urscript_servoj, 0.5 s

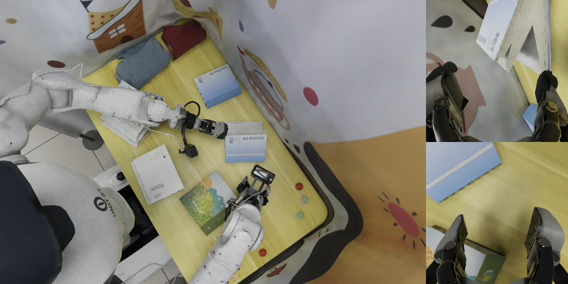R joints -70 -64 71 -102 -60 -4 67, 482 -169 102, 53 31 -79, 47 -88 -2, 74. L joints 59 -55 -34 -85 151 -2 6, 484 57 88, 63 -68 -38, -15 37 -92, 87. Camera 348 -95 1086, 9 13 -99, 84 -54 0
servoj([-1.2215, -1.1192, 1.2391, -1.7859, -1.0502, -0.0744, 1.1677]) # right
rq_move(98) # right
servoj([1.0376, -0.9659, -0.5881, -1.4847, 2.6365, -0.0347, 0.0966]) # left
rq_move(71) # left

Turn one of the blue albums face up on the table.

servoj([-1.4580, -1.0890, 1.2642, -2.0363, -1.1162, 0.0987, 1.2146]) # right
rq_move(119) # right
servoj([0.9609, -1.1226, -0.5598, -1.3079, 2.6694, -0.0123, 0.1011]) # left
rq_move(70) # left
